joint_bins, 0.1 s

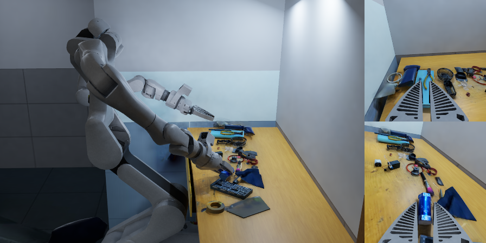R joints 15 -73 -144 -101 49 13 11, 549 -188 29, 49 61 -62, 87 -42 28, 37. L joints 125 -1 -7 -152 -1 46 -6, 467 256 101, 91 -1 -42, -1 -100 1, 17. Camera 539 -1766 817, -10 93 -34, 99 11 0

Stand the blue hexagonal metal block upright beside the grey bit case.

131 131 123 130 130 131 126 82 128 128 128 128 128 128 128 37
